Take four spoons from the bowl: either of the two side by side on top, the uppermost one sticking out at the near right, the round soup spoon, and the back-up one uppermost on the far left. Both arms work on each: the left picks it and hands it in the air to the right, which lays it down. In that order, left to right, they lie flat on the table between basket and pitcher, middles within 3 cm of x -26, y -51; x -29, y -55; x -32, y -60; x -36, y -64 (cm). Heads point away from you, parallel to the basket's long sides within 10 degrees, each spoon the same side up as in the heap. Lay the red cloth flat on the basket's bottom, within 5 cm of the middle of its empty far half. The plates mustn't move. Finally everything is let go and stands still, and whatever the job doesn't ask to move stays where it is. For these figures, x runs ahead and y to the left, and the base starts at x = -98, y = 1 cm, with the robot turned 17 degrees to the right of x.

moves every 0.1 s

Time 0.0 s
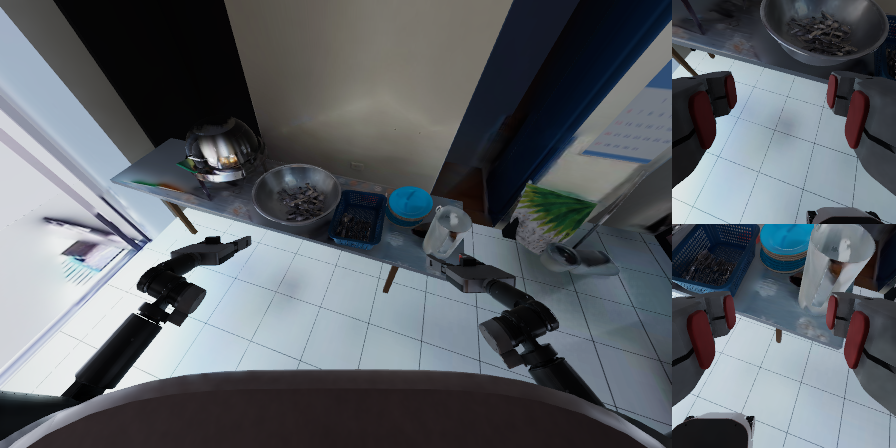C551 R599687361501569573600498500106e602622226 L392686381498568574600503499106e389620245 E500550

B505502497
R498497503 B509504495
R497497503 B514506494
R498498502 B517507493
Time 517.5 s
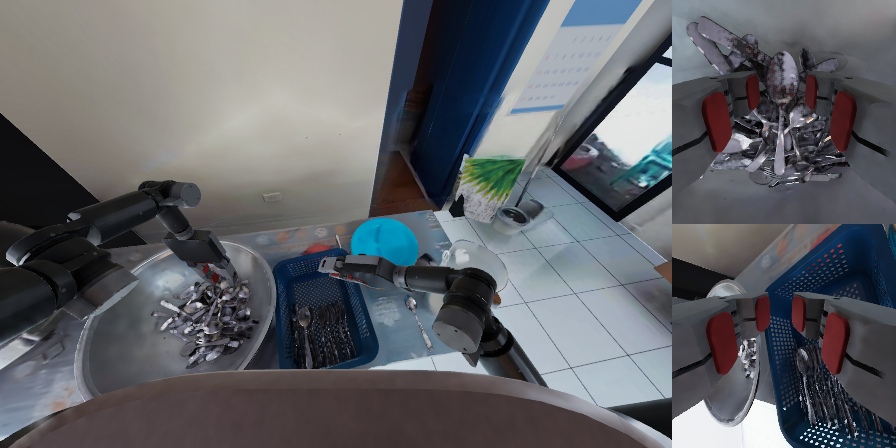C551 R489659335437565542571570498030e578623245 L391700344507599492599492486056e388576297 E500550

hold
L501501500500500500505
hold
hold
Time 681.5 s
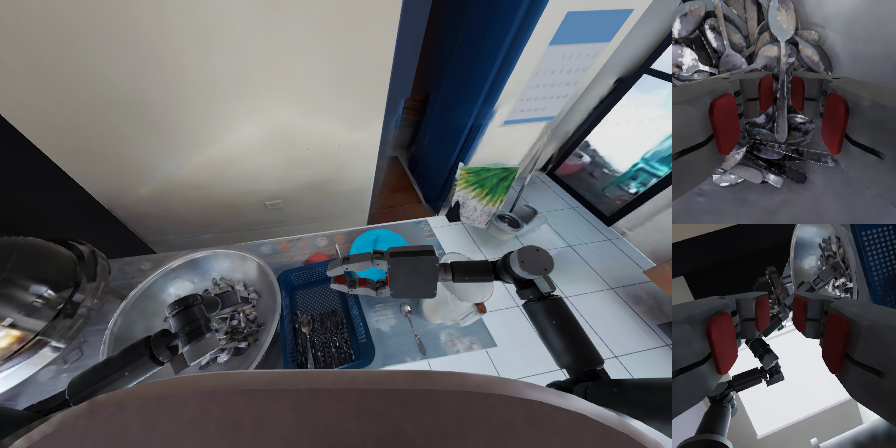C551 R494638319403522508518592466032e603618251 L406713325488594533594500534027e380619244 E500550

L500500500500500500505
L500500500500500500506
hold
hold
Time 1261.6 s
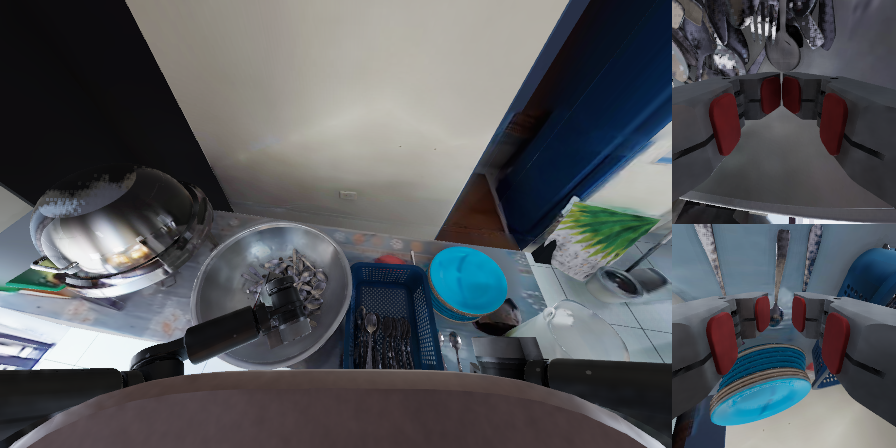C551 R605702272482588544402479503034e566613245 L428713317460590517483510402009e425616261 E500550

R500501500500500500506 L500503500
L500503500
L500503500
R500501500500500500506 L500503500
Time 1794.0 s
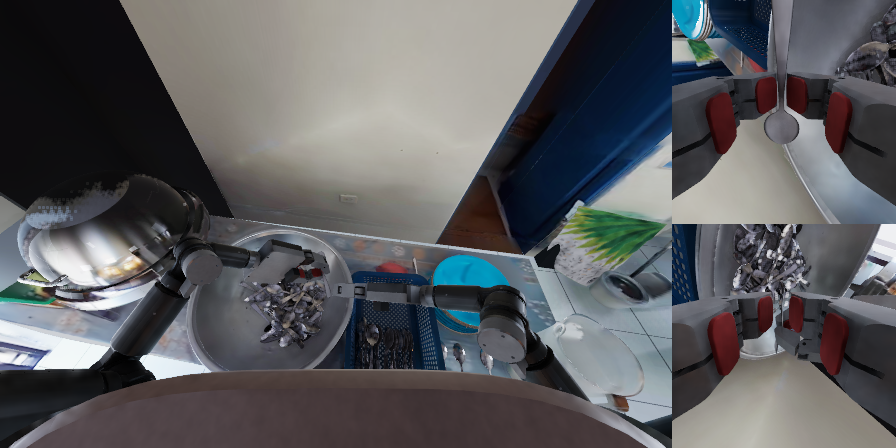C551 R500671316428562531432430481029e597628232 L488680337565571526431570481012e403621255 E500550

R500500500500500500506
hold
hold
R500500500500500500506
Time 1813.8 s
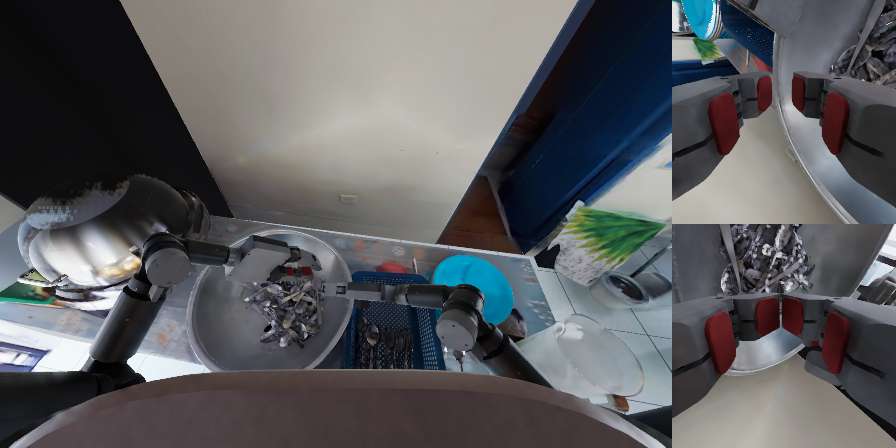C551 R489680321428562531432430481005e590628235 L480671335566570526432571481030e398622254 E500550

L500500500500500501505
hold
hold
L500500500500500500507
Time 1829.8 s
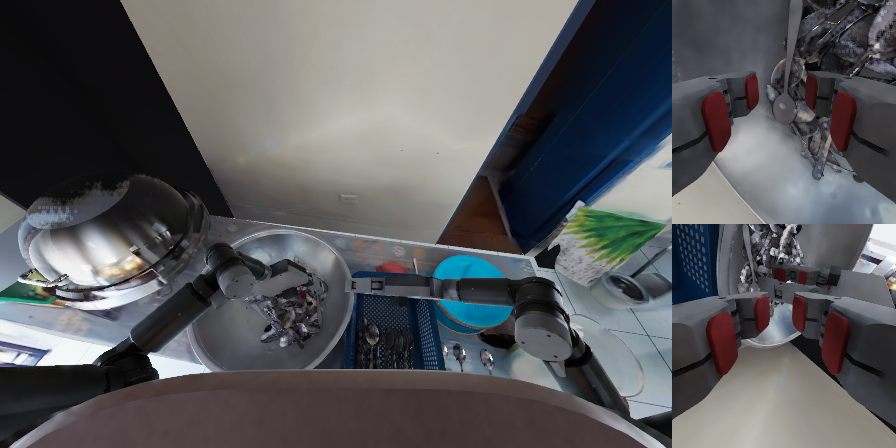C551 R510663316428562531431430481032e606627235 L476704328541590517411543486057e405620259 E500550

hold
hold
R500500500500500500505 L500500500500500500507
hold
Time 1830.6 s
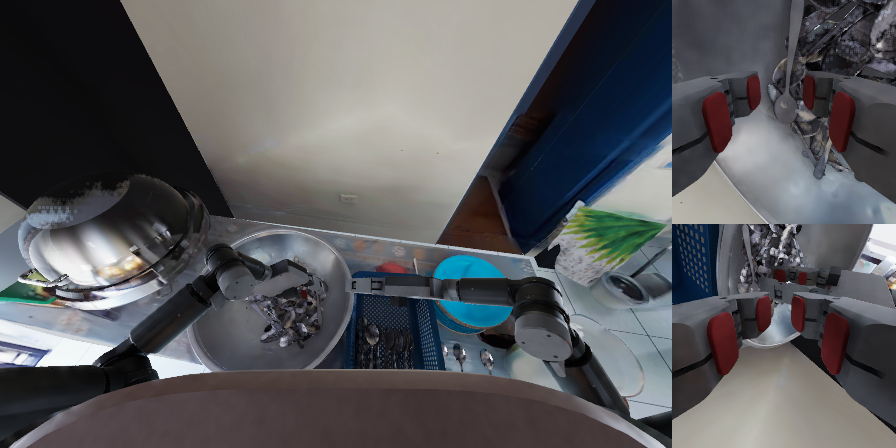C551 R510663316428562531432430481027e606627235 L476704328541589517411543487057e405620258 E500550

L500500500500500500506
R500501500500500500506
hold
L500500500500500500506
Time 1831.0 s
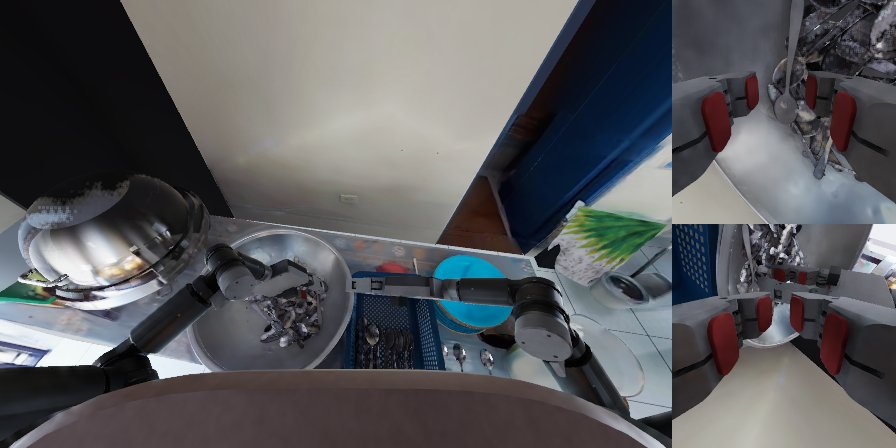C551 R510663316428562531432430481029e606627235 L476704328541589517411543487057e405620258 E500550

R500500500500500500506
hold
L500500500500500500506
R500500500500500500507
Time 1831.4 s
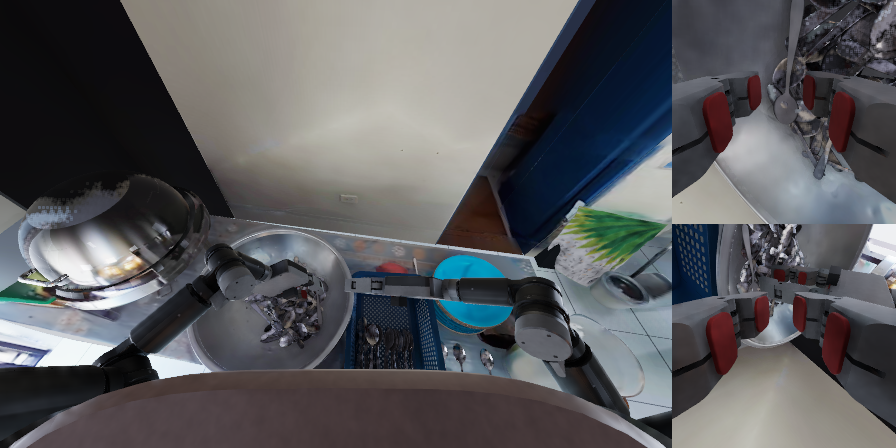C551 R510663316428562531432430481032e606627235 L476704328541589517411543487055e405620258 E500550

hold
L500500500500500500505
R500500500500500500506
hold
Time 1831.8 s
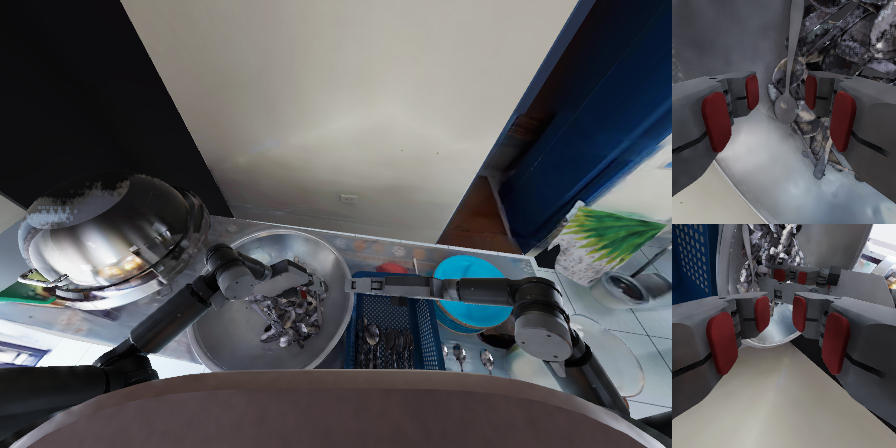C551 R510663316428562531432430481032e606627235 L476704328541589517411543487058e405620258 E500550

hold
R500500500500500500505
L500500500500500500506
hold
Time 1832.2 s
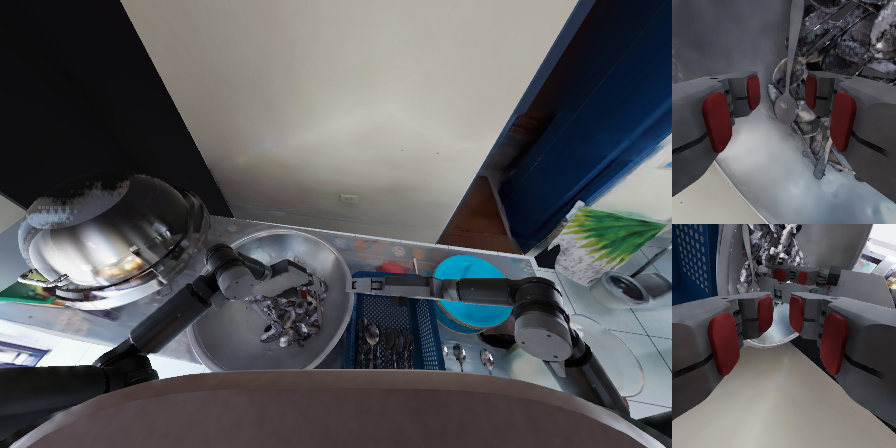C551 R510663316428562531432430481029e606627235 L476704328541589517411544487054e405620258 E500550

R500500500500500500505
L500500500500500500507
hold
hold
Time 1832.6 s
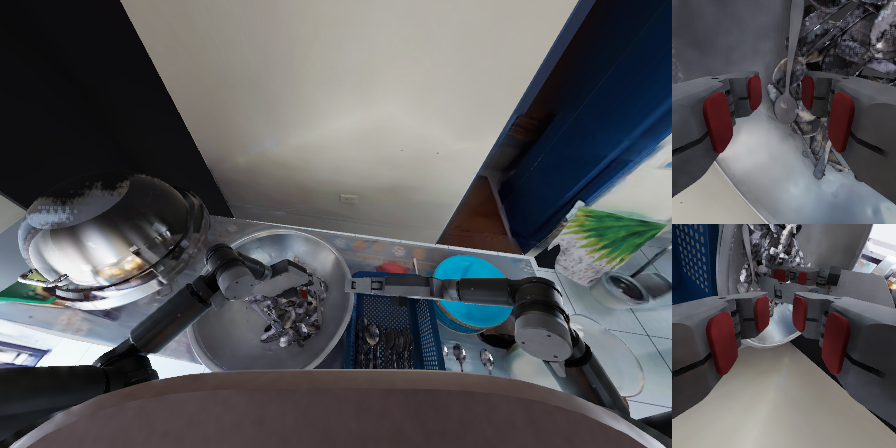C551 R510663316428562531432430481032e606627235 L476704328541589517411544487052e405620258 E500550

L500500500500500500507
hold
hold
L500500500500500500506
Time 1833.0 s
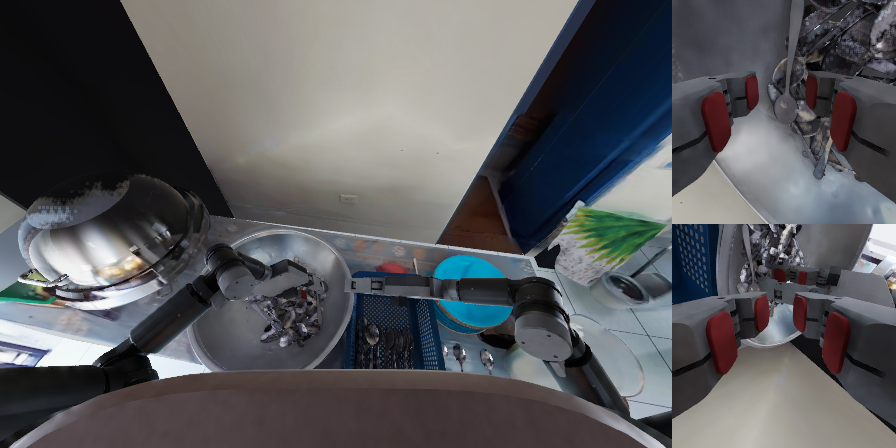C551 R510663316428562531432430481032e606627235 L476704328541589517411544487058e405620258 E500550

hold
hold
R500500500500500500505 L500500500500500500506
hold
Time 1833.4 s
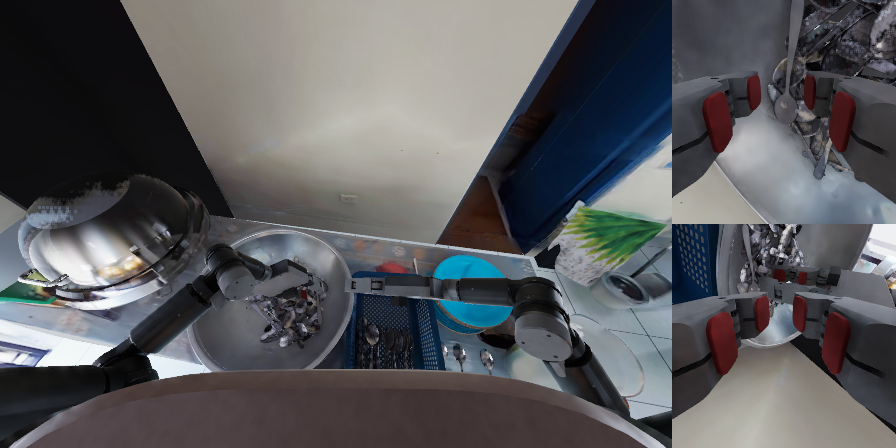C551 R510663316428562531432430481032e606627235 L476704328541589517411544487055e405620258 E500550

hold
L500501500500500500507
hold
hold
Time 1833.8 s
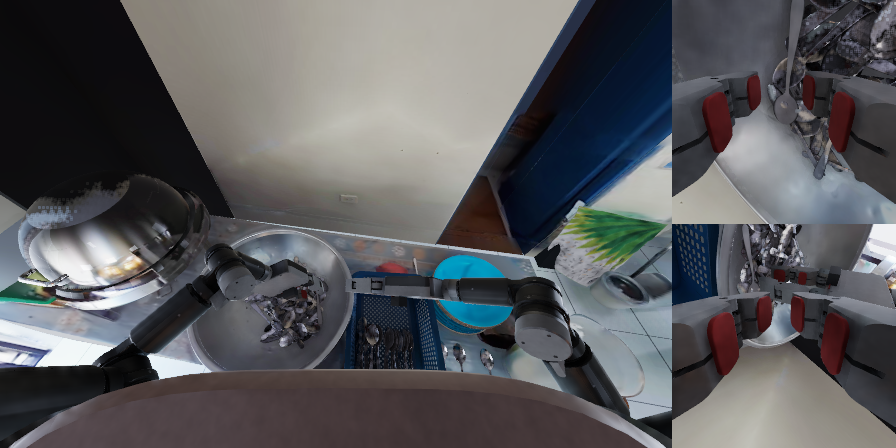C551 R510663316428562531432430481027e606627235 L476704328541589517411544487056e405620258 E500550

L499500500500500500506
R500500500500500500505
hold
L500500500500500500505
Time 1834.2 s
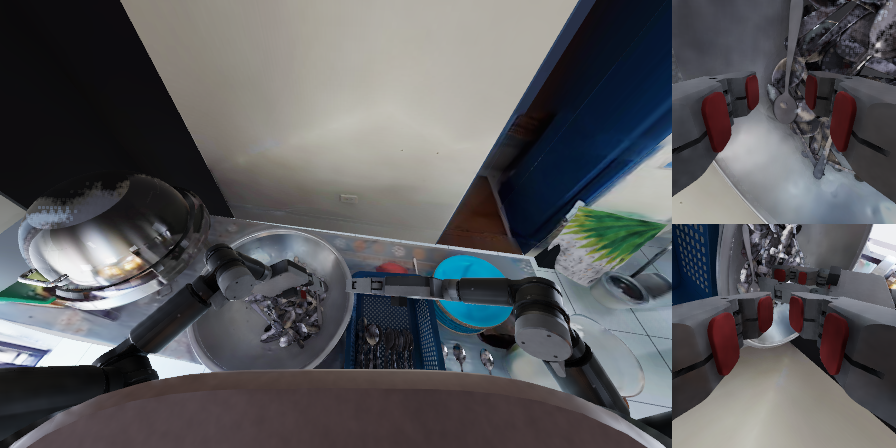C551 R510663316428562531432430481028e606627235 L476704328541590517411543487057e405620258 E500550

R500500500500500500506
hold
L500500500500500500506
hold
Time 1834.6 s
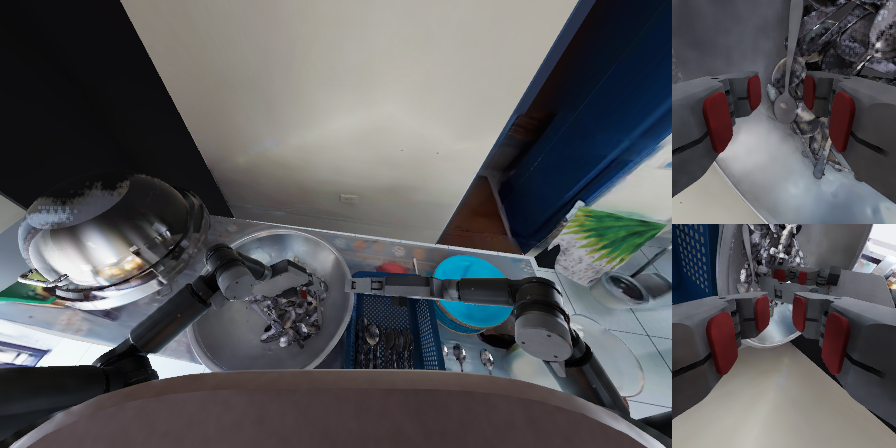C551 R510663316428562531432430481032e606627235 L476704328541590517411543487054e405620258 E500550

hold
L500500500500500500506
hold
hold
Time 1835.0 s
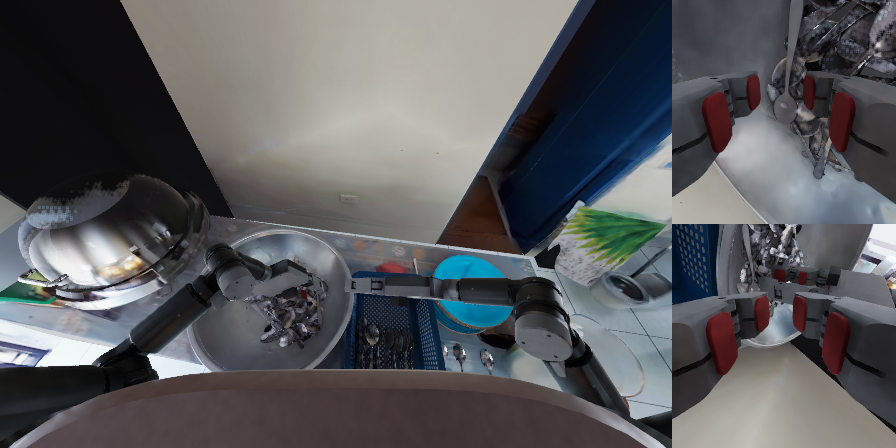C551 R510663316428562531432430481029e606627235 L476704328541590517411543487057e405620258 E500550

L500500500500500500505
hold
hold
L502501500499500504496
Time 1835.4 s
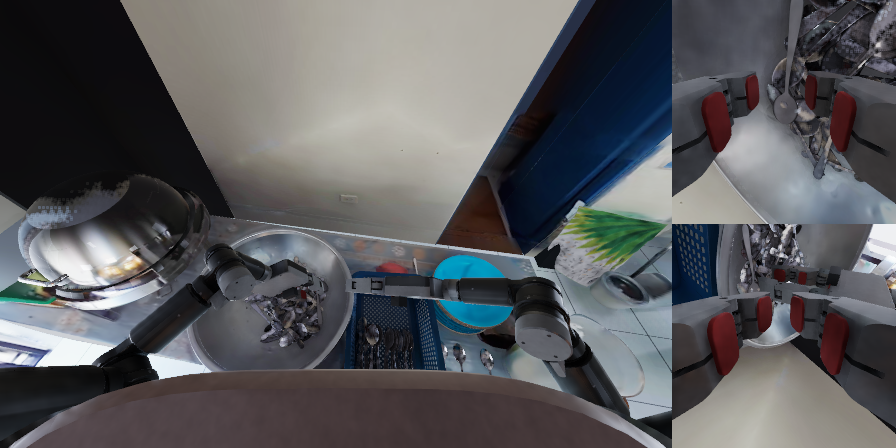C551 R510663316428562531432430481027e606627235 L476705328540590517410542487052e405620259 E500550

L503503500499499507490
R500500500500500500505 L504502501500500506500
L504501501500500506507
L504501501500500506500
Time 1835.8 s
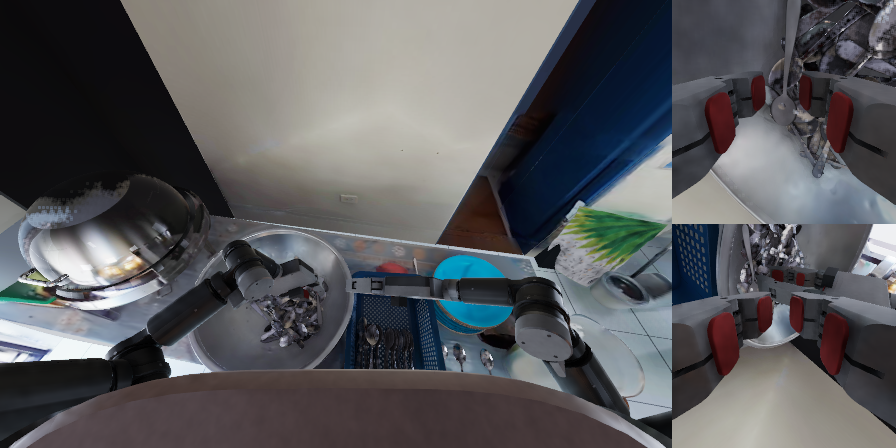C551 R510663316428562531432430481029e606627235 L477706328531594517407533486043e411617262 E500550

R500500500500500500506 L504501500500500505500
L502501500500500504508
L502501501500500504500e505492511
R500501500500500500506 L502501501500500505500e505490512
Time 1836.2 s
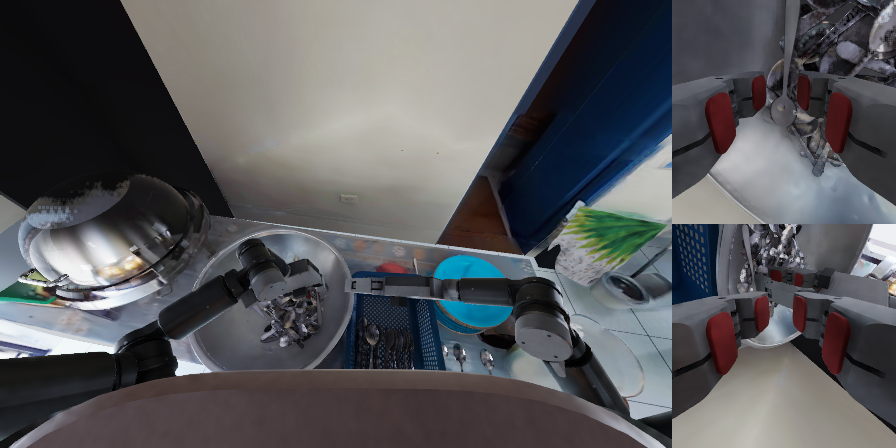C551 R510663316428562531432430481032e606627235 L478706328524596516405527486045e415614265 E500550

L502501501500500505508
L503501501500500504500
L502501500500500504500
L502500500499500504507
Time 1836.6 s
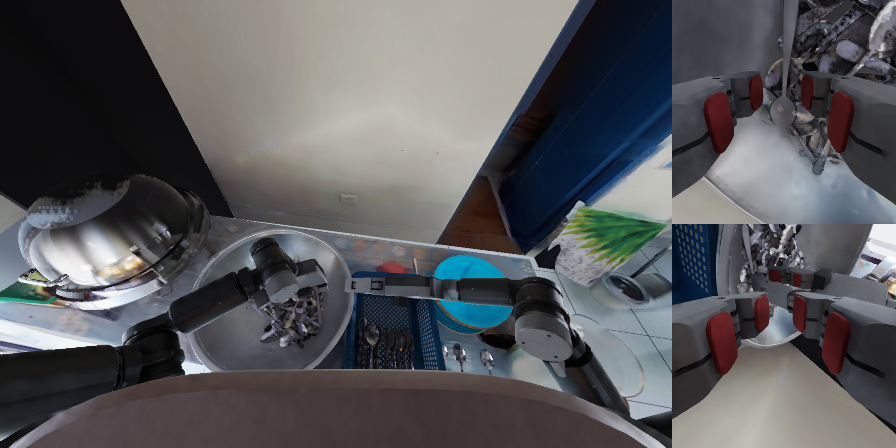C551 R510663316428562531432430481032e606627235 L479707328519597516403521485049e419611268 E500550

L503500501499500504500
L503501501500500504500
L503501500500500504506
L502501500500499504500
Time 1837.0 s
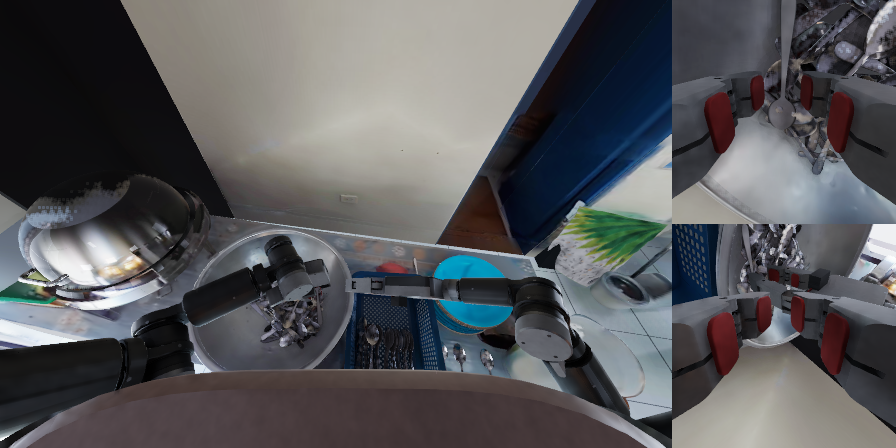C551 R510663316428562531432430481028e606627235 L479708328512598515402515485047e424607270 E500550

hold
R500500500500500500506 L501500501500500500505
hold
hold
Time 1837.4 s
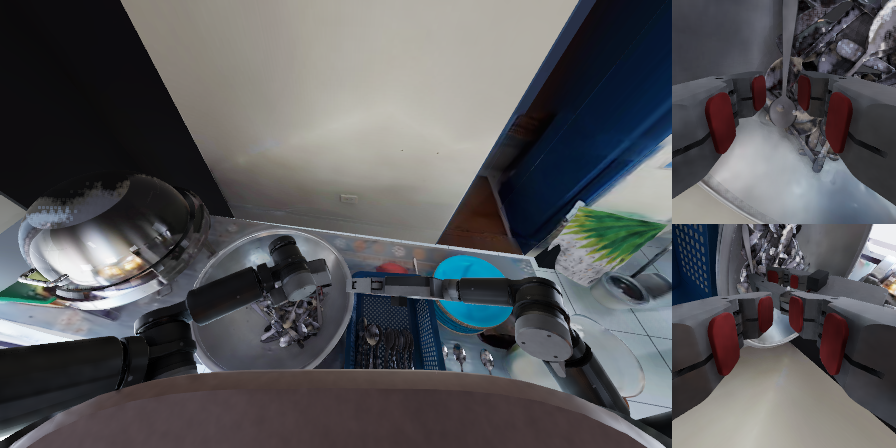C551 R510663316428562531432430481028e606627235 L480707329511598516402513485044e426605270 E500550

R500500500500500500506
hold
hold
R500500500500500500505
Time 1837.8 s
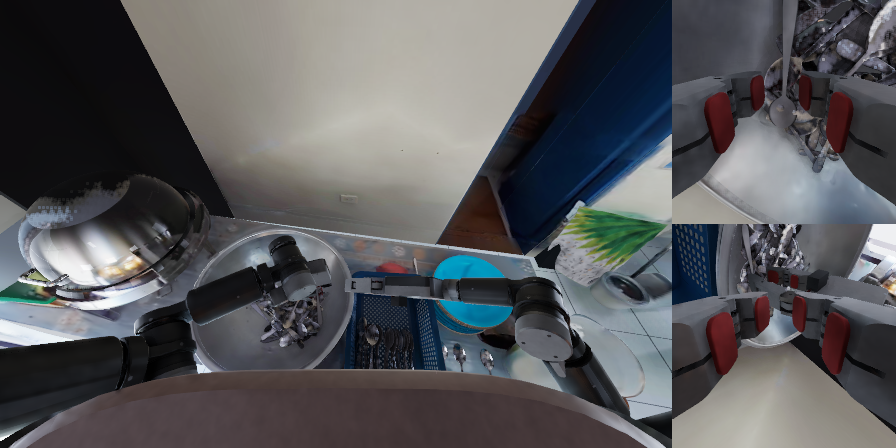C551 R510663316428562531432430481032e606627235 L480707329511598516402513485045e426605270 E500550

L500500500500500500506
hold
hold
R500500500500500500505 L500500500500500500505
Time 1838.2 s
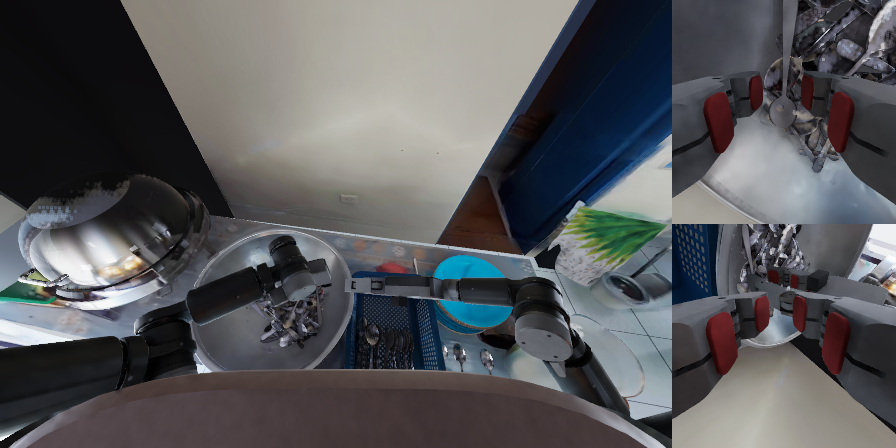C551 R510663316428562531432430481030e606627235 L480707329511598516402513485046e426605270 E500550

hold
hold
R500500500500500500506
hold
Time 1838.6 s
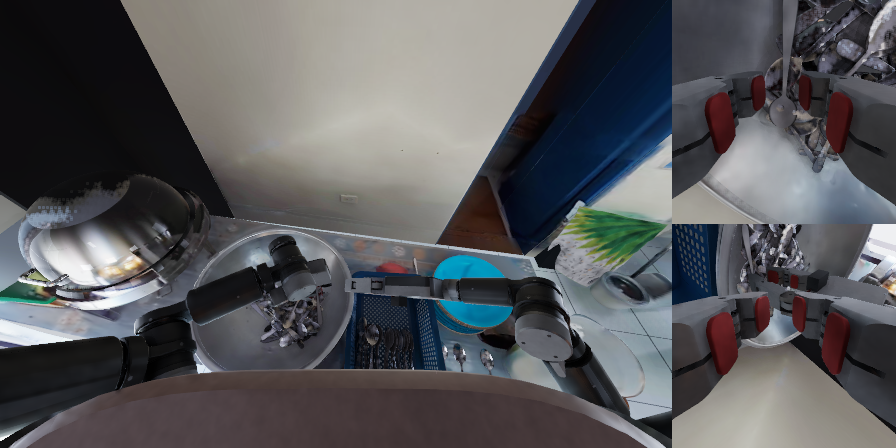C551 R510663316428562531432430481032e606627235 L480707329511598516402513485044e426605270 E500550

hold
R500500500500500500506 L500500500500500500506
hold
hold
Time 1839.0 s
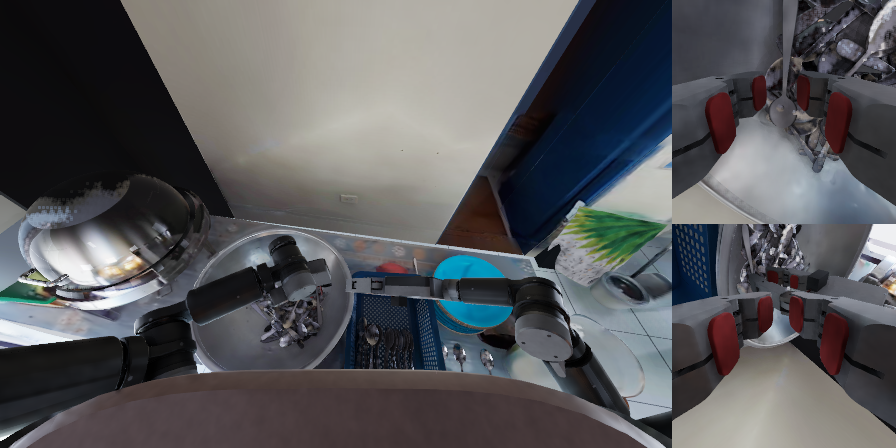C551 R510663316428562531432430481029e606627235 L480707329511598516402513485045e426605270 E500550

R500500500500500500505 L500500500500500500509
hold
hold
L500500500500500500506
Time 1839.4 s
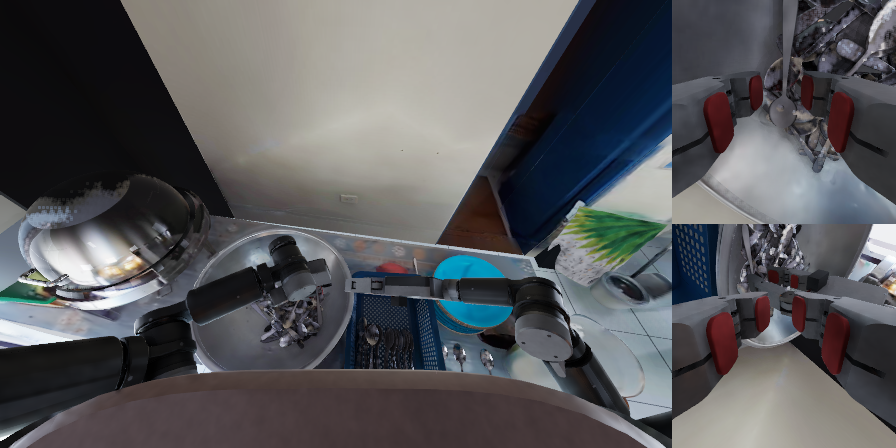C551 R510663316428562531432430481031e606627235 L480707329511598516402513485050e426605270 E500550

hold
hold
L500500500500500500508
R500500500500500500505
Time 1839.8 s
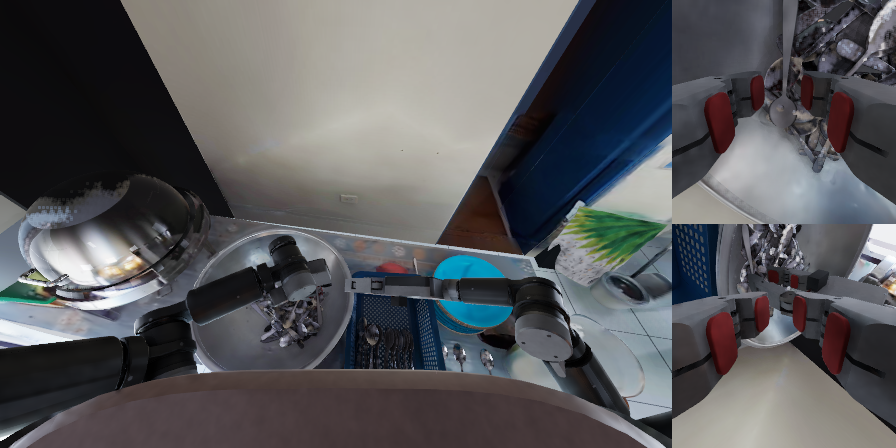C551 R510663316428562531432430481032e606627235 L480707329511598516402513485048e426605270 E500550

hold
L500500500500500500507
R500500500500500500506
hold
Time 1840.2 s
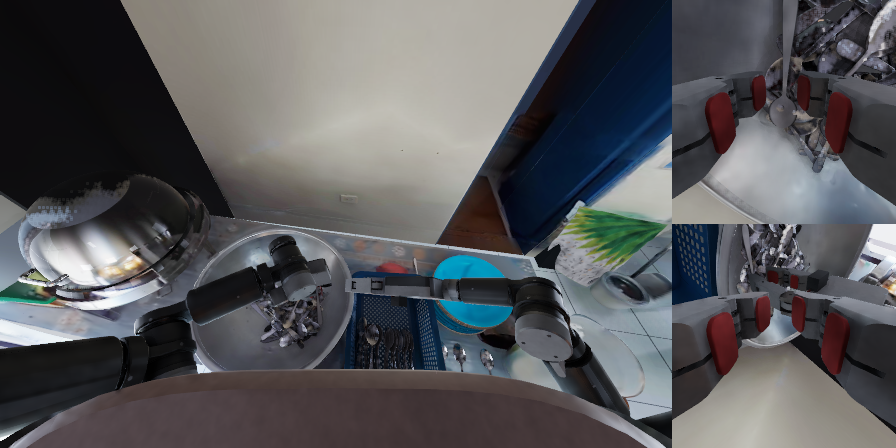C551 R510663316428562531432430481028e606627235 L480707329511598516402513485045e426605270 E500550

L500500500500500500506
R500500500500500500506
hold
L500500500500500500506
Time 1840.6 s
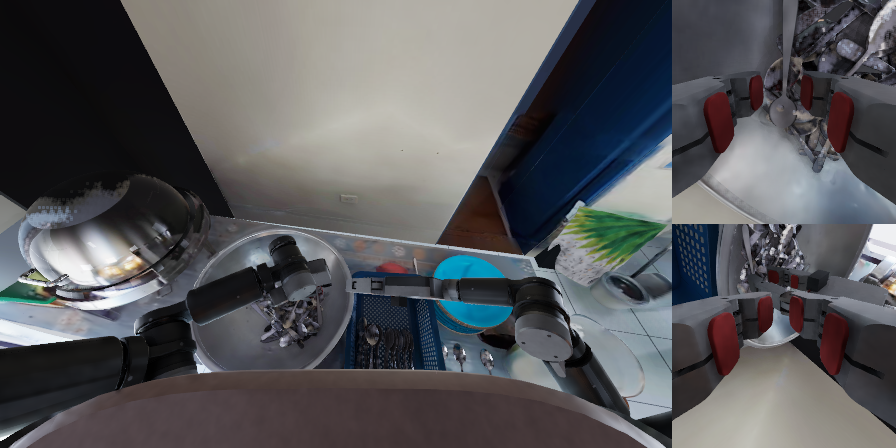C551 R510663316428562531432430481025e606627235 L480707329511598516402513485048e426605270 E500550

R500501500500500500505
hold
L500500500500500500506
hold
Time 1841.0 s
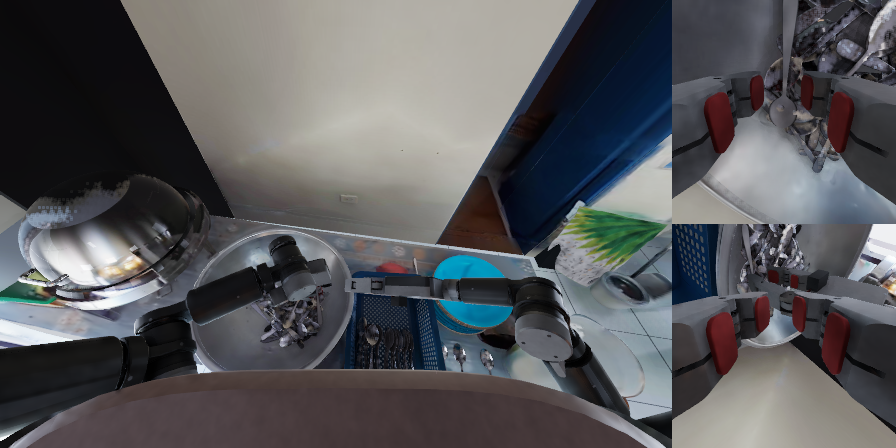C551 R510663316428562531432430481032e606627235 L480707329511598516402513485045e426605270 E500550

hold
L500500500500500500505
hold
R500500500500500500505
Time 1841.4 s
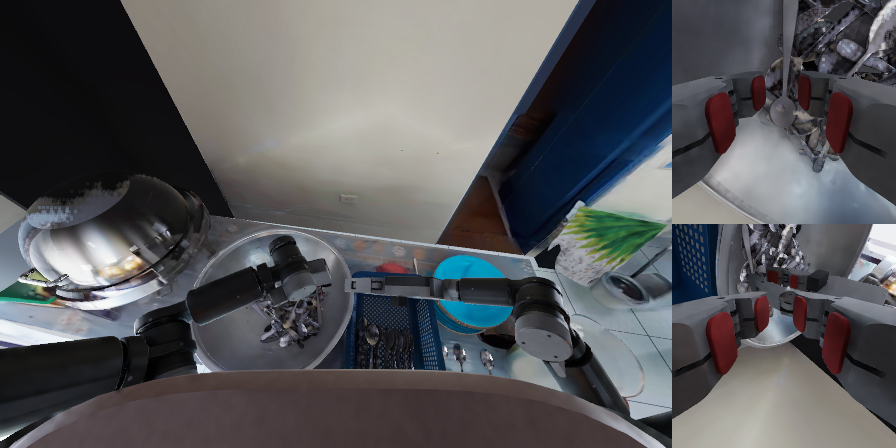C551 R510663316428562531432430481030e606627235 L480707329511598516402513485044e426605270 E500550

hold
hold
R500500500500500500505
hold
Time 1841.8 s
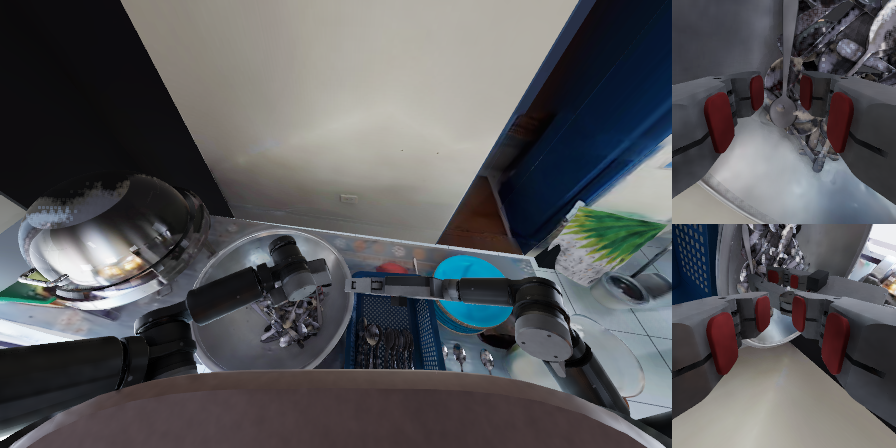C551 R510663316428562531432430481028e606627235 L480707329511598516402513485048e426605270 E500550

hold
R500500500500500500507
hold
L500500500500500500505
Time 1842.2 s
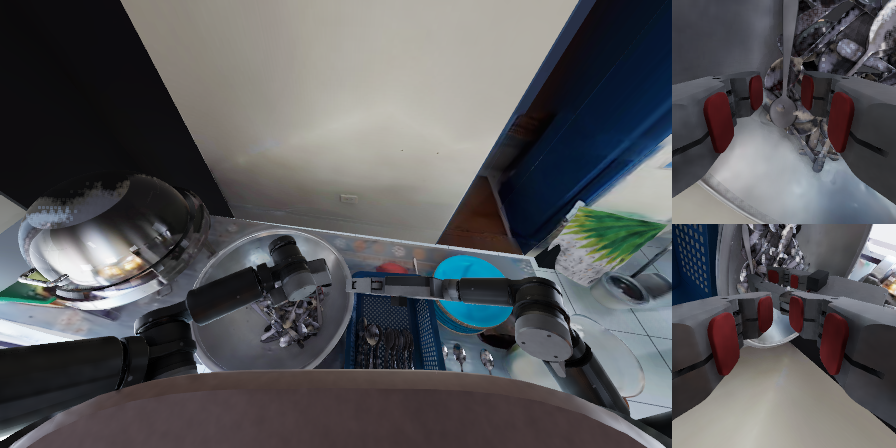C551 R510663316428562531432430481029e606627235 L480707329511598516402513485047e426605270 E500550

R500500500500500500505
hold
L500500500500500500507
hold
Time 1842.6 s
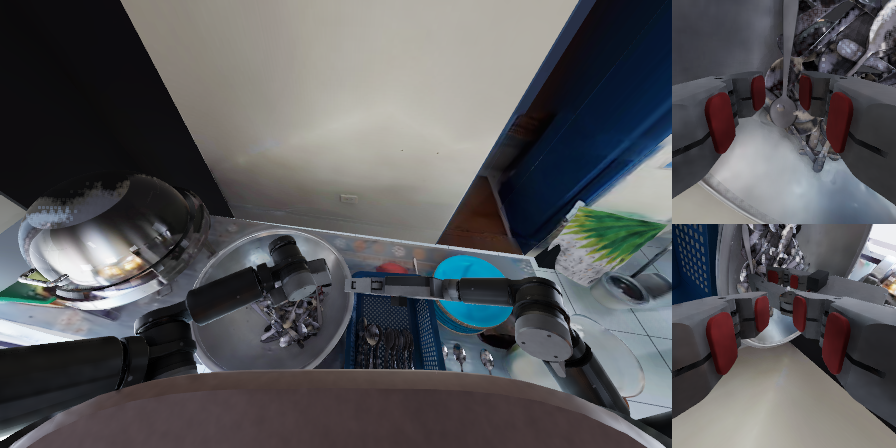C551 R510663316428562531432430481033e606627235 L480707329511598516402513485044e426605270 E500550

hold
L500500500500500500507
hold
hold
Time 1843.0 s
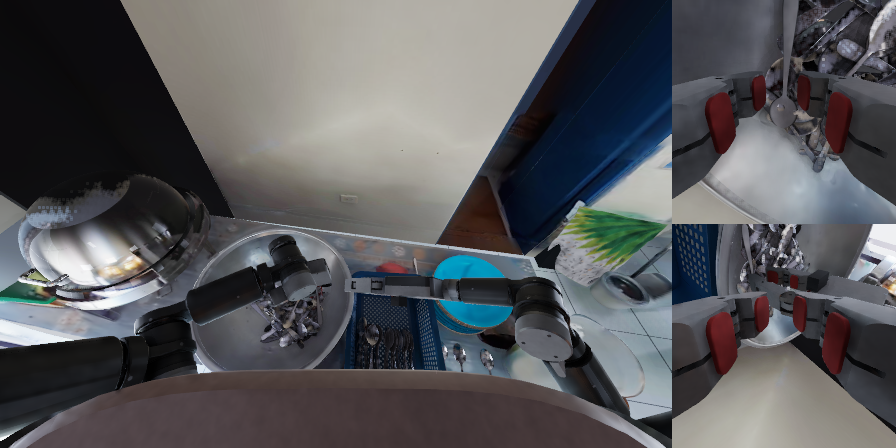C551 R510663316428562531432430481033e606627235 L480707329511598516402513485041e426605270 E500550

L500501500500500500508
hold
R501500500500500500506
L500500500500500500508
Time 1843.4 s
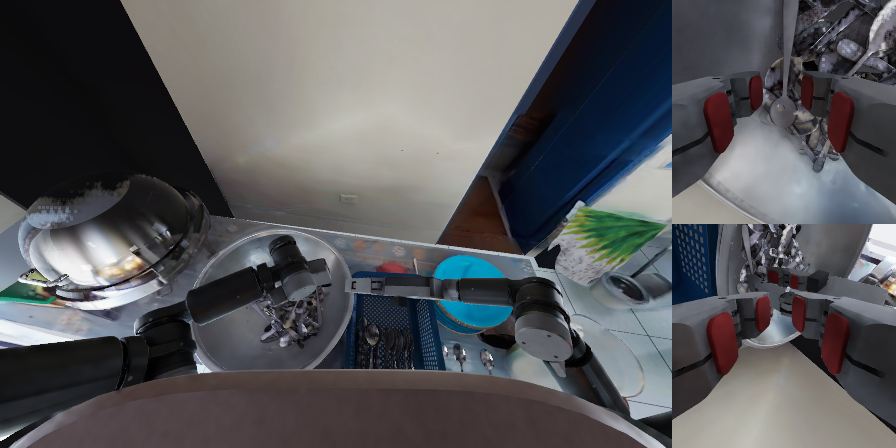C551 R510663316428562531432430481027e606627235 L480707329511598516402513485048e426605270 E500550

hold
R500500500500500500506
L500500500500500500507
hold
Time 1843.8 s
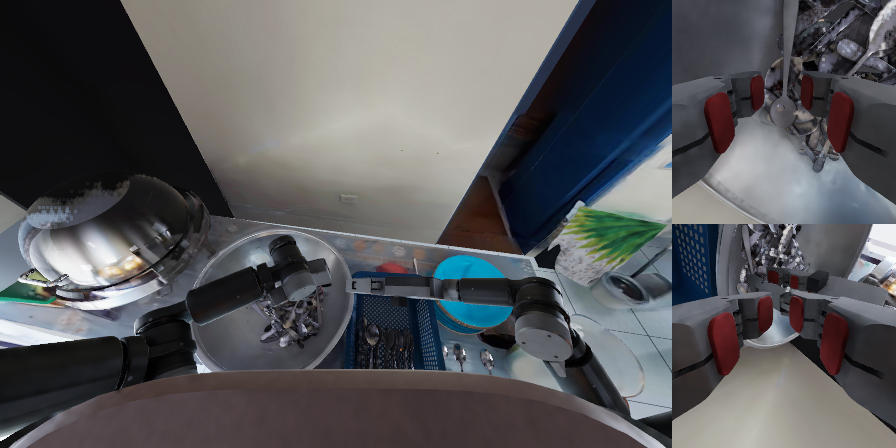C551 R510663316428562531432430481028e606627235 L480707329511598516402513485044e426605270 E500550

hold
L500500500500500500507
hold
hold
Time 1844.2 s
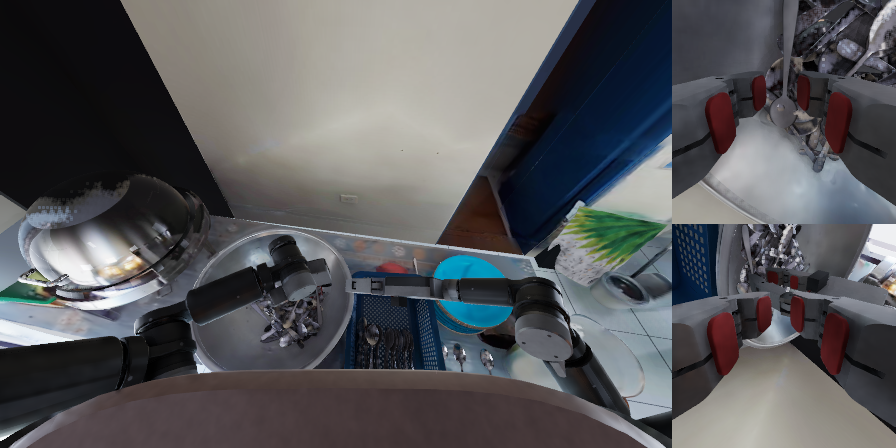C551 R510663316428562531432430481030e606627235 L480707329511598516402513485045e426605270 E500550

R500500500500500500506 L500500500500500500507
hold
hold
R500501500500500500505 L500500500500500500506
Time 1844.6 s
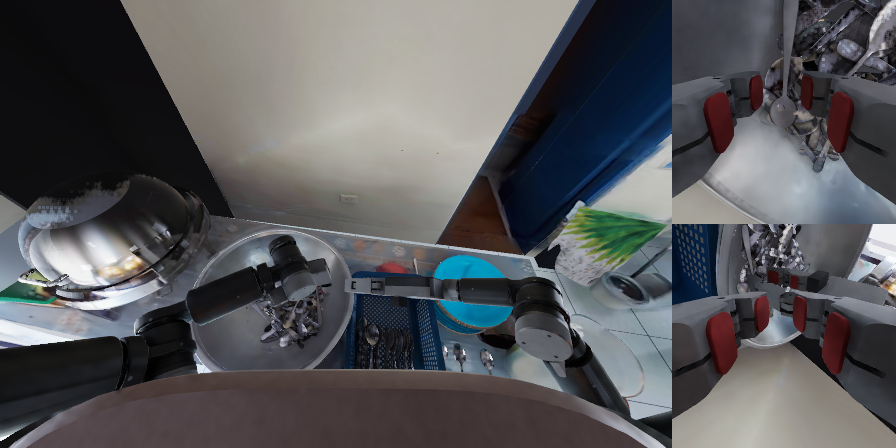C551 R510663316428562531432430481032e606627235 L480707329511598516402513485049e426605270 E500550

hold
hold
R500500500500500500505 L500500500500500500506
hold
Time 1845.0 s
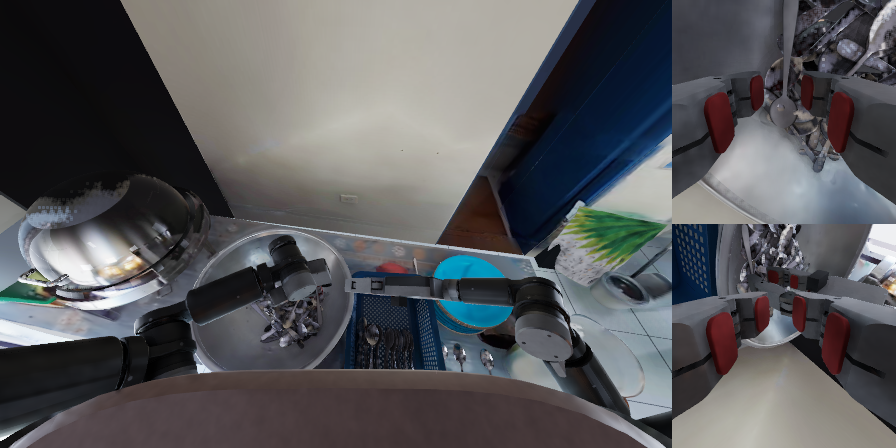C551 R510663316428562531432430481032e606627235 L480707329511598516402513485048e426605270 E500550

hold
L500500500500500500505
hold
hold
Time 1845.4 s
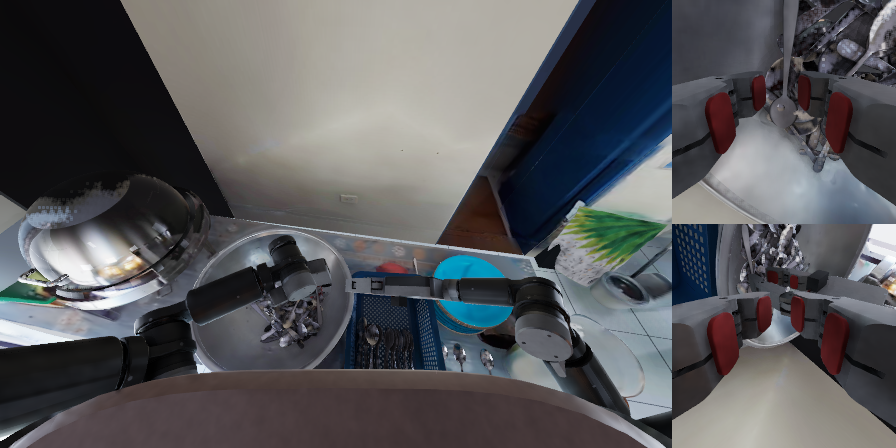C551 R510663316428562531432430481027e606627235 L480707329511598516402513485044e426605270 E500550

hold
R500500500500500500506 L500500500500500500505
hold
hold
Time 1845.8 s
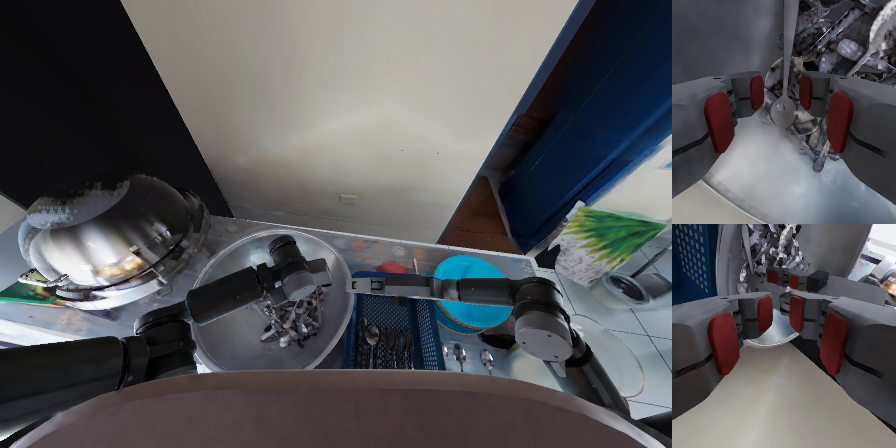C551 R510663316428562531432430481025e606627235 L480707329511598516402513485046e426605270 E500550

R500500500500500500506 L500500500500500500505
hold
hold
L500500501500500500505
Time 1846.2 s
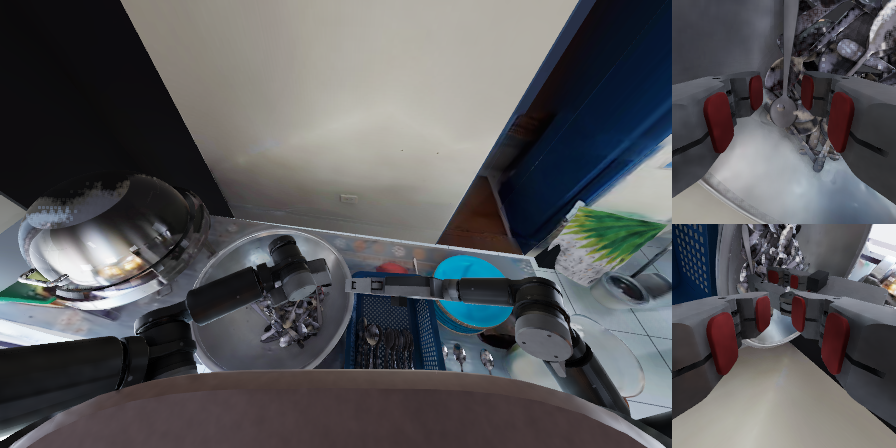C551 R510663316428562531432430481031e606627235 L480707329511598516402513485047e426605270 E500550

hold
hold
L500501500500500500508
hold
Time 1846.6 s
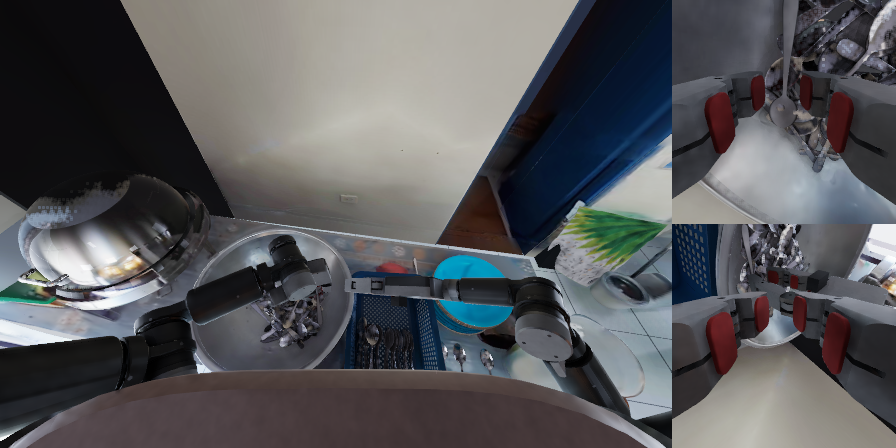C551 R510663316428562531432430481033e606627235 L480707329511598516402513485046e426605271 E500550

hold
L500500500500500500508
R500500500500500500507
L494491500500500500496
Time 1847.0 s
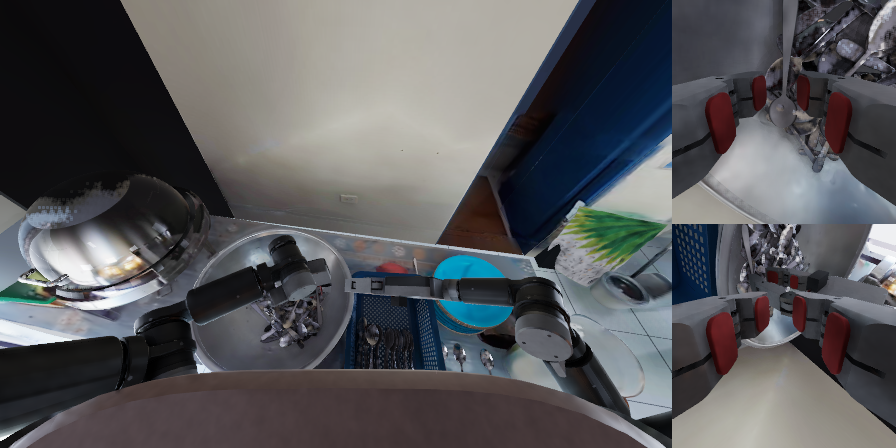C551 R510663316428562531432430481032e606627235 L480707329511598515402513485040e426605271 E500550

L488482501
R500500500500500500505 L487487501500500500507
L488495500
L490498499500500500508
